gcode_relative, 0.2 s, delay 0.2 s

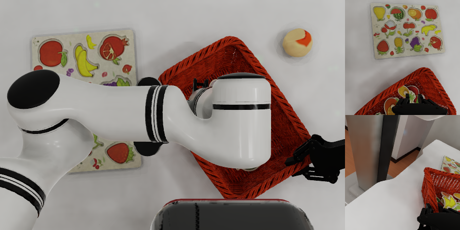R 174 -174 80, -19 72 -67, 81 51 31, 16. L 276 10 128, 18 4 -98, 98 -7 18, 24. Camera 139 39 851, 17 2 -99, 1 -100 -2

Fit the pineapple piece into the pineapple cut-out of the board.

T1 G91 G1 X0.0 Y0.0 Z0.0 A0.0 B0.0 C0.0 S6.8
T2 G91 G1 X-2.3 Y-3.4 Z-5.6 A-1.3 B-1.3 C7.8 S23.2
